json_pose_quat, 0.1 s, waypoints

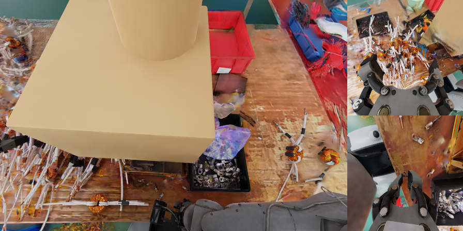R 132 -5 55, 3 27 -96, 97 -23 -3, 12. L 351 447 393, 75 -31 -59, -37 -93 2, 121. Camera 197 24 802, 42 -1 -91, 0 -100 1
{"right": {"position": [0.132, -0.005, 0.055], "rotation": [0.097, -0.778, -0.614, -0.095], "gripper": 0.012}, "left": {"position": [0.351, 0.447, 0.393], "rotation": [0.096, 0.876, -0.162, 0.444], "gripper": 0.121}}

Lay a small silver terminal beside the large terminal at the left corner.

{"right": {"position": [0.120, -0.038, 0.047], "rotation": [0.089, -0.770, -0.625, -0.094], "gripper": 0.000}}
